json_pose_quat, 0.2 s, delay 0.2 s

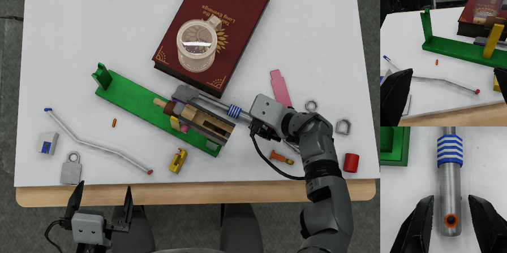R 306 -164 20, 28 52 -81, 89 -46 1, 35. L 162 144 156, 93 -15 -32, -16 -99 -1, 82. Camera 125 -11 952, 18 -1 -98, -4 -100 0
{"right": {"position": [0.306, -0.164, 0.020], "rotation": [0.159, -0.811, -0.495, -0.267], "gripper": 0.035}, "left": {"position": [0.162, 0.144, 0.156], "rotation": [0.044, 0.811, -0.068, 0.580], "gripper": 0.082}}

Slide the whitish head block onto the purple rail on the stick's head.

{"right": {"position": [0.306, -0.165, 0.019], "rotation": [0.157, -0.811, -0.496, -0.267], "gripper": 0.000}}
